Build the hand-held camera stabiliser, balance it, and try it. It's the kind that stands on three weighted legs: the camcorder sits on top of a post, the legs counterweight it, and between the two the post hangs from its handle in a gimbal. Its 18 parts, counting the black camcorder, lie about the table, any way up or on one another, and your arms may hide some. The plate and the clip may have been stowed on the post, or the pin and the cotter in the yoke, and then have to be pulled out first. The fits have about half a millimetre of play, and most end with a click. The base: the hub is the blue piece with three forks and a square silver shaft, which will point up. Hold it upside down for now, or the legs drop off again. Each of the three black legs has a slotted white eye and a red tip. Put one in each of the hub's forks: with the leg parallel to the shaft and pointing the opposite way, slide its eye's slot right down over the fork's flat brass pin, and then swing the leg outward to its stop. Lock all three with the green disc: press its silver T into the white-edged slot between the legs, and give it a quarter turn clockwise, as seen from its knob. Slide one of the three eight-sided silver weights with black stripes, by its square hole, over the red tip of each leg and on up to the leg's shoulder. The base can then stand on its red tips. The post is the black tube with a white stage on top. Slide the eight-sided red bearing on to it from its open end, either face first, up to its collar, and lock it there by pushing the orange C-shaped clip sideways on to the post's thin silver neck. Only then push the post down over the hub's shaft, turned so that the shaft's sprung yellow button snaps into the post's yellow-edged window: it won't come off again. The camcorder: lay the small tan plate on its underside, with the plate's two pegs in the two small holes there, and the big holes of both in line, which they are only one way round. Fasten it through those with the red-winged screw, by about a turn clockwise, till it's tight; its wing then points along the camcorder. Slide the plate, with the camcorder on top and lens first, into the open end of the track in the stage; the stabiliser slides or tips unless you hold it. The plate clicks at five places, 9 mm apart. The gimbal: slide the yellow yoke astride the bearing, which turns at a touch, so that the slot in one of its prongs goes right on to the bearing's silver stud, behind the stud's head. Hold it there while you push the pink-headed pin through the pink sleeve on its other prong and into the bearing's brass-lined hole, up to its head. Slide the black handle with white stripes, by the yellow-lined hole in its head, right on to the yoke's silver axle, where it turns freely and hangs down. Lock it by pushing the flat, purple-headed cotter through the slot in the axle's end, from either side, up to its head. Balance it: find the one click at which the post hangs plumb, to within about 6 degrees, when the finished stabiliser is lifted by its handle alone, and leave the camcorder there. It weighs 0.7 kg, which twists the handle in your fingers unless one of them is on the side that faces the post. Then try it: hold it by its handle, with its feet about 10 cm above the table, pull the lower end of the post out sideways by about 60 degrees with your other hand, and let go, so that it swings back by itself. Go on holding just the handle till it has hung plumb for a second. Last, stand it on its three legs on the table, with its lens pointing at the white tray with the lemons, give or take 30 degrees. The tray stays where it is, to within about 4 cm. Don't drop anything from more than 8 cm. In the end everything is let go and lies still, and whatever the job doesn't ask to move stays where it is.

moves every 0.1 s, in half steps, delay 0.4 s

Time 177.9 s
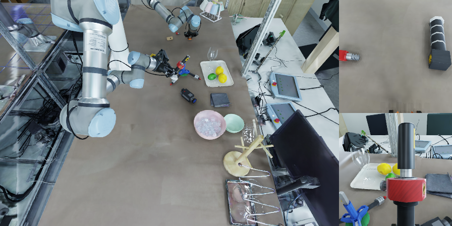C555 R512697474576557530529512405027 L552743653496582556600500507033

L469440328472582500490
L466442314470588498490
L464442308470592498490
L463440304470594498490
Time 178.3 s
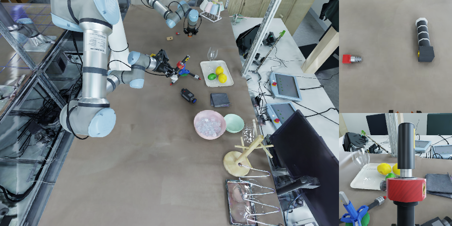C555 R512697474576557530529512405027 L551733644504585552600500492033

L463436302470594498490
L463434302470594498490
L461432302470594498490
L461428300468594498490
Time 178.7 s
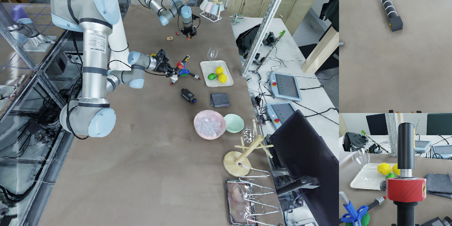C555 R512697474576557530529512405027 L547725619522591534588496453033

L461428300468594498490
L461426300468594498490
L461426300470592498490
L459424300470592498490
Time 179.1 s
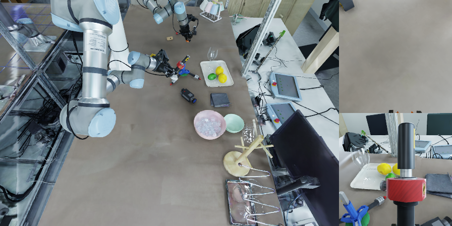C555 R512697474576557530529512405027 L542718596532594511564487424033

L459426302470592498490
L459428304470592498490
L459428304468594498490
L461426306468594498490
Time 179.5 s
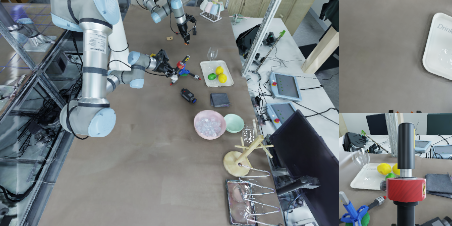C555 R512697474576557530529512405027 L538709571532594485530476408033

L461424306468594498490
L461424306468592498490
L461424306470592498490
L462424308470592498490
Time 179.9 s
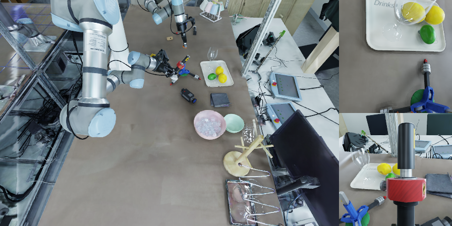C555 R512697474576557530529512405027 L533701547522590463493463407033

L462424308470592498490
L462424308468592498490
L462426314470590498490
L462426320470588498490
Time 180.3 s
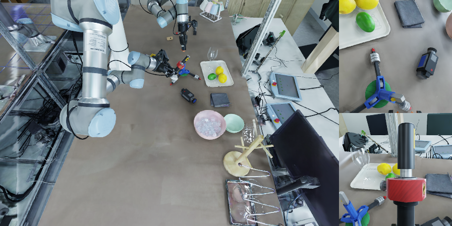C555 R512697474576557530529512405027 L528692523504584446459452422033

L472440343476572498490
L481450363480558497490
L495468394486538499490
L503482418492522499490
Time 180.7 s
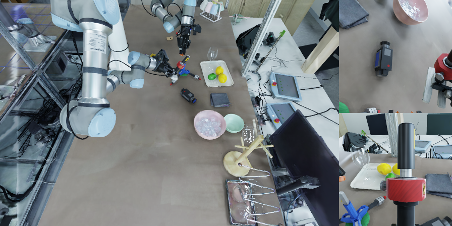C555 R512697474576557530529512405027 L523684503485578439437445446033

L507490445496512500490
L506496468
L503498482
L501500492
